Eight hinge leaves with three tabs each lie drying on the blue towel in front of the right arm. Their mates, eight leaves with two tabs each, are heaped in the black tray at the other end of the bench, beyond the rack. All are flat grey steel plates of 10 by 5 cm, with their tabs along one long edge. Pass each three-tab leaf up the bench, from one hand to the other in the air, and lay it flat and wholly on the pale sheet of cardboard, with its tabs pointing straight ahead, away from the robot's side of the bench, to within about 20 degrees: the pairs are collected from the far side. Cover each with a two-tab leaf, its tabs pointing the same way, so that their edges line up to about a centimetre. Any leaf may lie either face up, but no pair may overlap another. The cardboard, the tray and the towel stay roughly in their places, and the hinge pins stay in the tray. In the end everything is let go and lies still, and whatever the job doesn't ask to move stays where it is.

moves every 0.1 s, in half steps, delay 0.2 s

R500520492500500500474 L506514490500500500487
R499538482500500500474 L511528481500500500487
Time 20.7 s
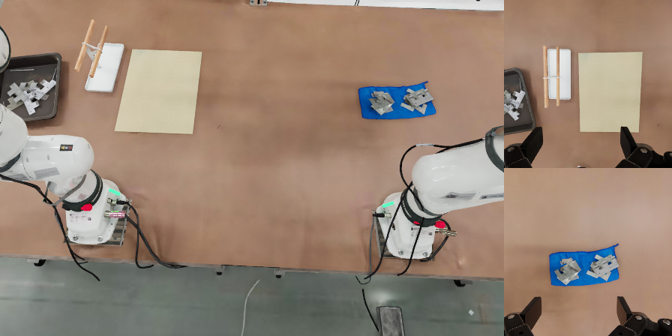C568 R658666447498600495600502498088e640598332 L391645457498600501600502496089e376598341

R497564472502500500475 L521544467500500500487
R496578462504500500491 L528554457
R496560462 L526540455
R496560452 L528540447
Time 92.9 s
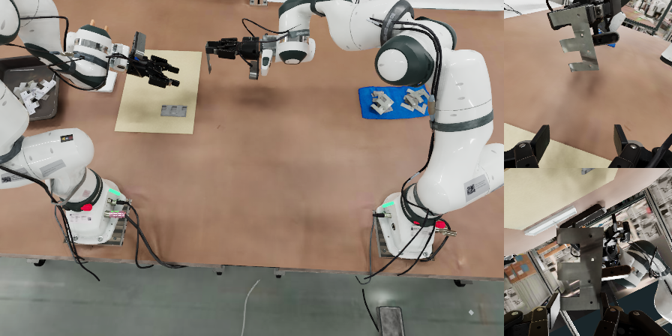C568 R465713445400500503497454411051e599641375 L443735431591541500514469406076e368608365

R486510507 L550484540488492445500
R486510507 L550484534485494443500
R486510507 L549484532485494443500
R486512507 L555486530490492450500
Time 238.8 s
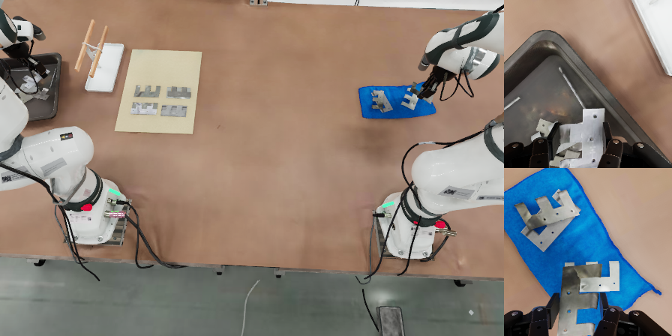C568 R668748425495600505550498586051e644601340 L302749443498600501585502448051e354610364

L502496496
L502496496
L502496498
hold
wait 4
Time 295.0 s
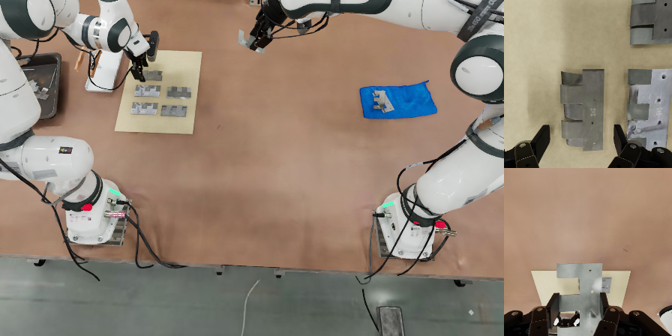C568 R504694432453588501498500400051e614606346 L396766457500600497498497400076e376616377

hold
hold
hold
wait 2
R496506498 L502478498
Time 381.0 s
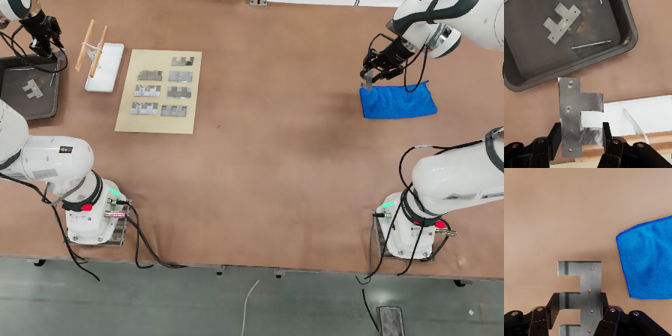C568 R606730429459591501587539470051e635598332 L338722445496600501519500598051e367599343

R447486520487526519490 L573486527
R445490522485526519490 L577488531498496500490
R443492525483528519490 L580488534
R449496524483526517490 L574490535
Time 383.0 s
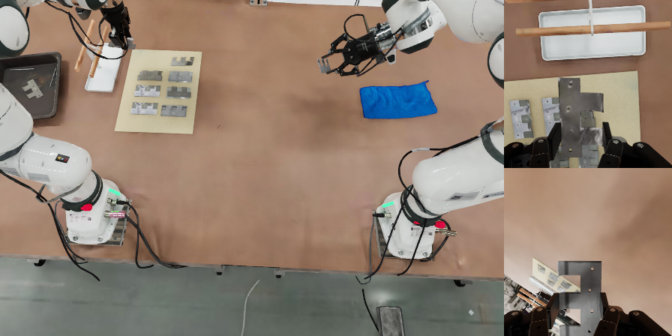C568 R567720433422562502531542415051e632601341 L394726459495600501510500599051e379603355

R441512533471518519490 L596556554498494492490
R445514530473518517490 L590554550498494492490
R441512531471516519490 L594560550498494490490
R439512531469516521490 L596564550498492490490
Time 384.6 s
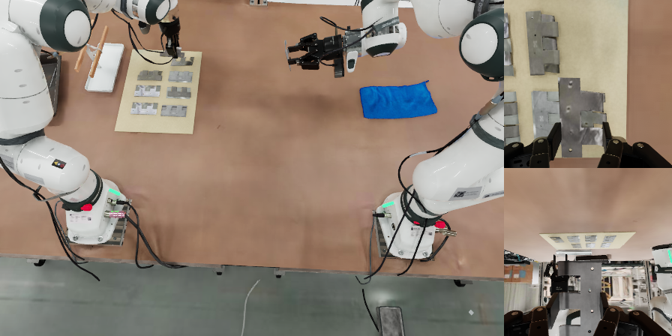C568 R533714438404526503496493400051e627610359 L431752472496600501504500600051e395621378

R420516536455508528490 L531568521498496492490
R439518533463506522490 L525552519498496492490
R449518532469504519490 L525538517498496492490
R457516530471504517490 L523532517498496492490
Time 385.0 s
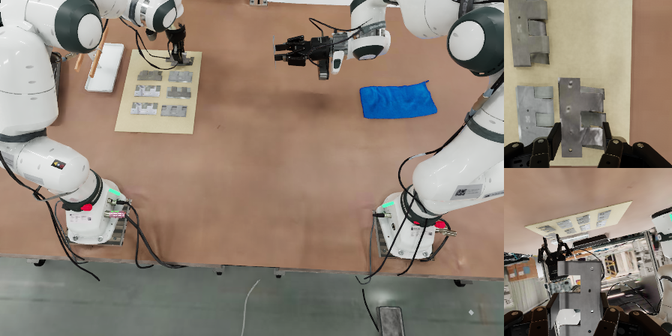C568 R522712440401514502495473404051e626615365 L433760473496600500504500600051e397626382

R461514530473504515490 L523530515498496492490
R465514528477504513490 L523530515498496492490
R475516525482502509490 L523530515498496492490
R479518523484502509490 L523530515498496492490
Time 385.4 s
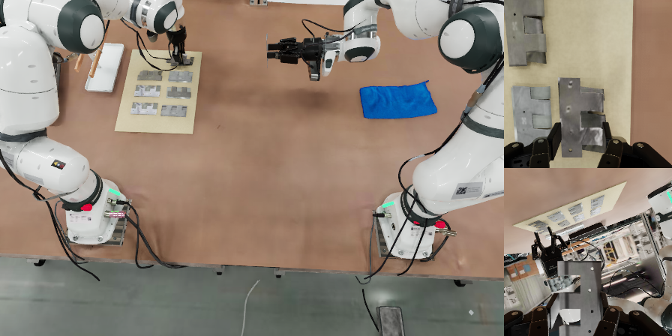C568 R516712441400507502496463407051e624619369 L433761473496600500504500600051e398627383

R479518523482502509490 L523530515498496492490
R477518523482502509490 L523530515498496492490
R475518521482502509490 L519528513498496492490
R475518521482502509490 L517524511498498494490
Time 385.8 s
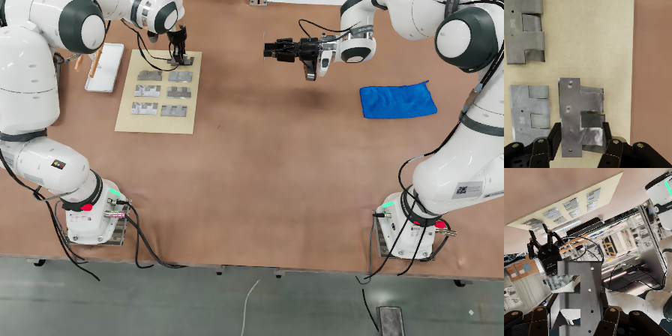C568 R514711442400504502497458409051e624621370 L434762474497600500503500600051e398628383

R481520521484502507490 L516520509500498494490
R487520521488502507490 L514516507500498494490
R493520520490502504490 L514516507498498494490
R495520520492502504490 L514516505498498494490
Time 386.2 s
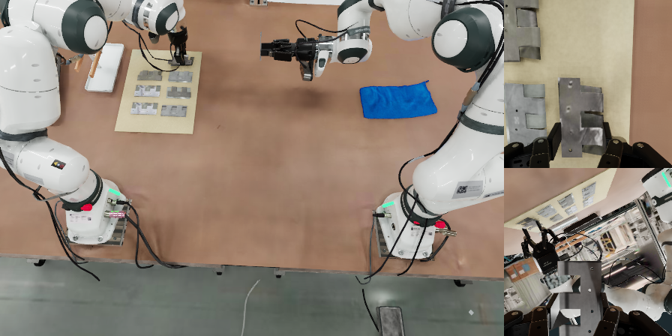C568 R511711442400501502498455411051e623622371 L435763474498600501503499600051e398629384

R495520520492502502490 L514516505498498494490
R495520520492502502490 L514516505498498494490
R495520520492502502490 L514516505498498494490
R495522518492502502490 L514516505498498494490
R495522518492502502490 L512514505
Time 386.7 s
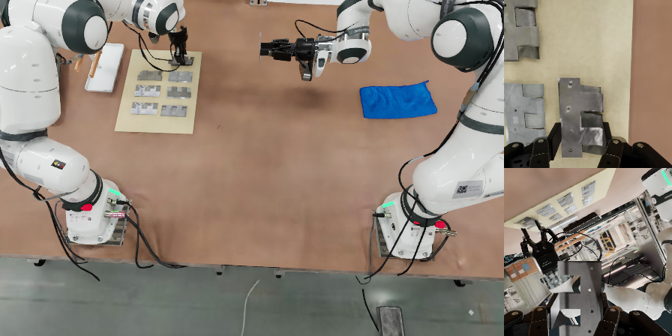C568 R511711442400501502498455411051e623623372 L435763474498600500503500600051e398629384

R497522516492502502490 L508512506
R497518514494502502490 L502506504
R497514514
R497512514
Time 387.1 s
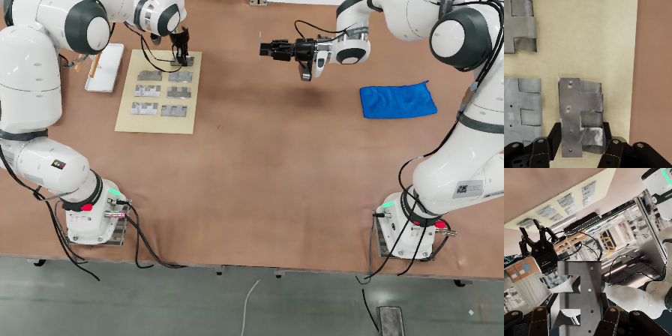C568 R511712443400501502498454411051e623624373 L436766475499600500501500600051e399630385

R499510512
R499512512
R499512512
R499512512
R499512512
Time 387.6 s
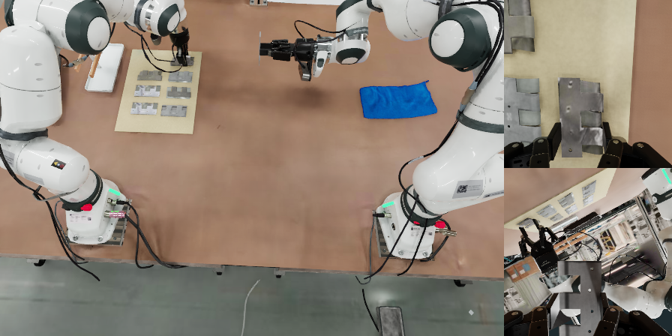C568 R511712443400501502498454411051e623624373 L436766475500600500502500600051e398631385

R499512512
R498512510
R500510510
R500506508
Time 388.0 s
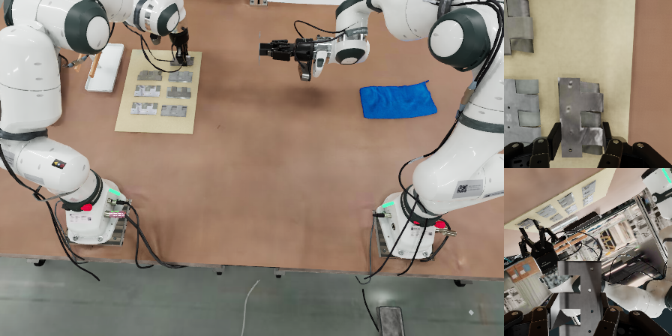C568 R511713443400500502498453412051e623625374 L436766475500600500502500600051e398631386

R502502506
hold
hold
hold
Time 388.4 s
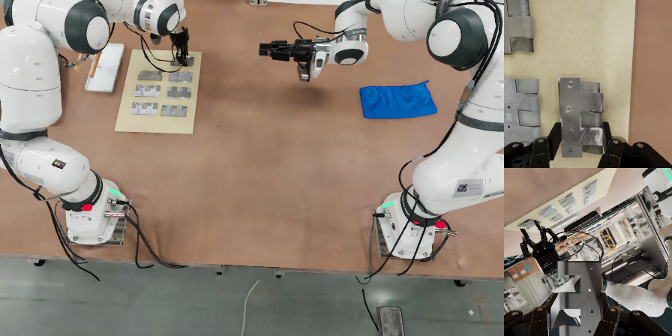C568 R510713444400500502498452412051e623626375 L436766475500600500502500600051e398631386

hold
hold
hold
R500504498
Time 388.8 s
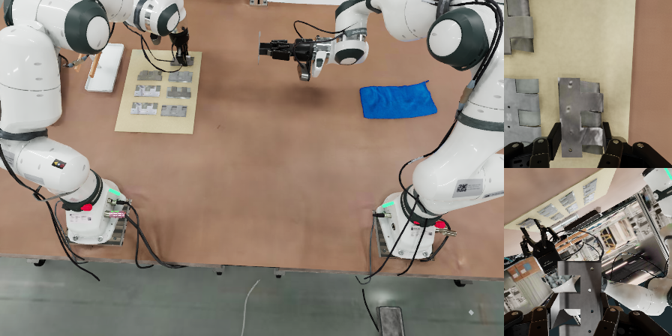C568 R511713445400499503498452412051e624626375 L436766475500600500502500600051e398631386

R500504496
R500502496
R500502496
R502502496
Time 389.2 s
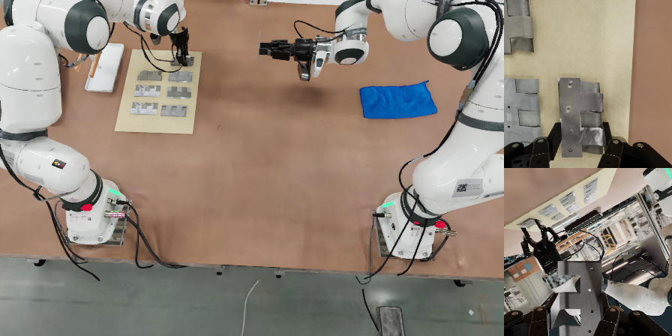C568 R511713445400500503498452412051e624626375 L436766475500600500502500600051e398631386

R502502498 L500498500500500500525
R502502498 L500498500500500500525
R502502498 L500498500500500500525
R502502496 L500498500500500500517
R502502496
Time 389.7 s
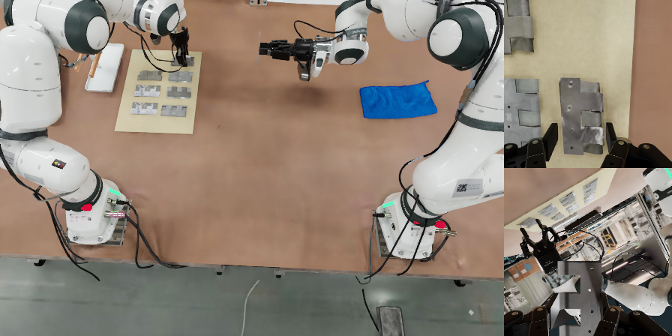C568 R511713445400500503498452412051e624626375 L436765475500600500502500600072e398631386

R500502496
R500502496
R500502496
R502502496
R502502496
R502502496
R502502496
R486502497 L500480498
R470502497 L500460498
R450502498 L500440496499496488500
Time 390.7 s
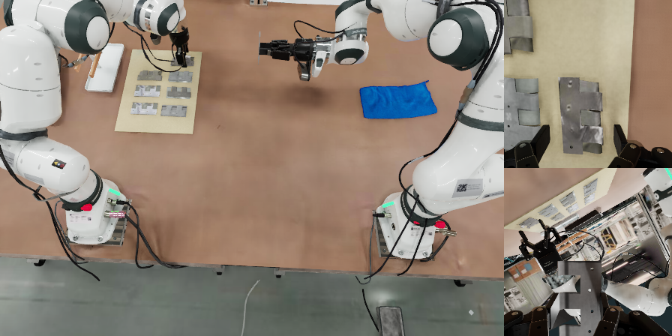C568 R511713445400500503498452412051e623626375 L436765475500600500502500600076e398630385

R432502503 L500428490497492474500
R414502508 L495424480494488462500
R402504508 L489428470494486456500
R394506511 L486430463494486456500
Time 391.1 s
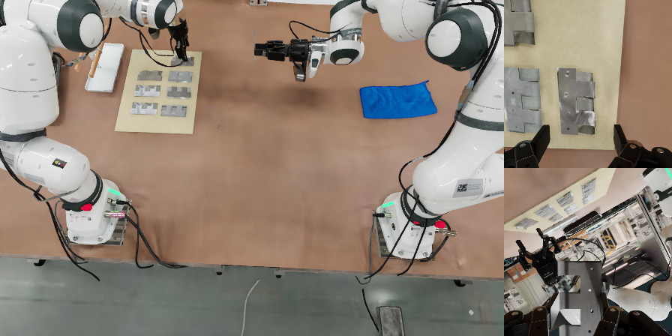C568 R504713443400500502498452412051e621627375 L439756477512599500499500600076e394626383

R392506513 L492434456494486456500
R397506515 L496436454494486456500
R399506517 L500438452494486456500
R407506516 L498440450492486456500
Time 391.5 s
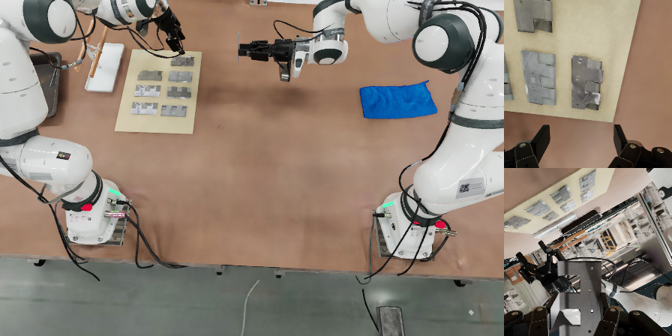C568 R487713443400501502498452412051e614632377 L439743474540592499491505599076e383619379

R411506516 L498440446490488456500
R417506516 L498440444488488456500
R423504515 L498438444488488456500
R429504513 L498438444488490456500
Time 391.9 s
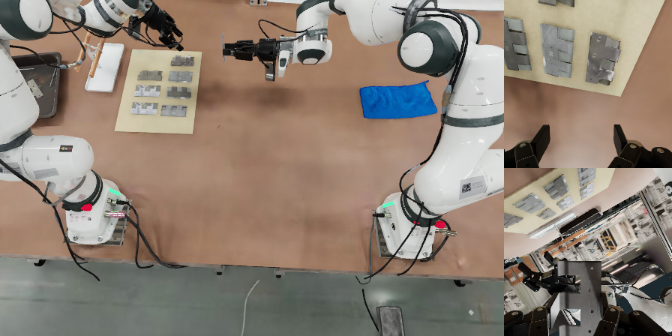C568 R477713444400501502498452413051e609637378 L439735470559580499486511598076e376615375

R435504513 L500440444486490457500
R440504511 L502440444486490457500
R446504510 L504440446484490457500
R460504508 L508442446484492457500
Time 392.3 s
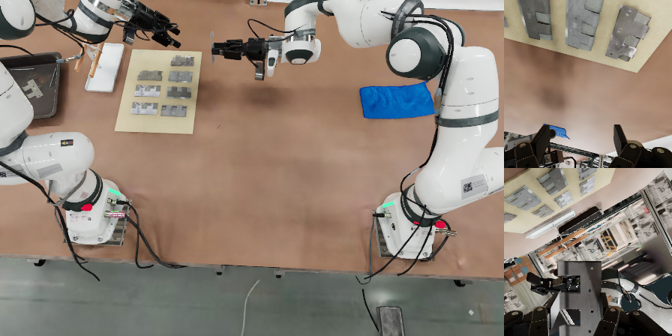C568 R468713444400501502498451413051e604641378 L440723463580560499485522596076e370611371

R472504507 L512442445484492457500
R482504507 L518446447484494457500
R486504507 L524448449482494457500
R488502505 L534454452482496457500
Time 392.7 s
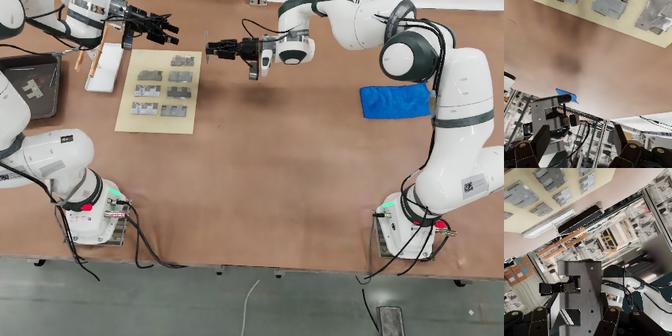C568 R465714445400500502498451413051e602643378 L443715458591541498488531594076e367610369

R488502503 L544460458480496455500
R488502503 L555472466480496455500
R488502503 L561484473480498453500
R488502503 L565498481482500463500
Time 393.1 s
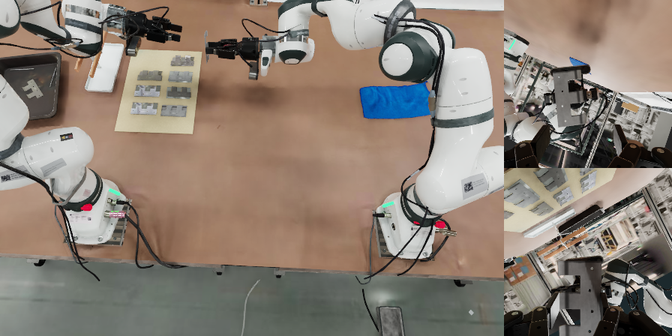C568 R465713445400500502498451413051e602644379 L450705452599516498495541591076e365611370

R488504503 L562508489485500471500
R488504501 L550510496489500480500
R488504501 L544508500491500488500
R490504500 L538506502494502492500
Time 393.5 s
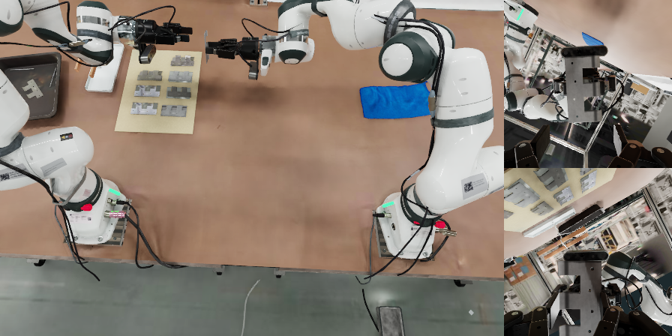C568 R465713445400500502498451413051e602644379 L457705450600503498500546589076e365614374

R490502500 L536506504496502496500
R490502502 L534510504
R490502502 L528514505
R490502500 L528518507
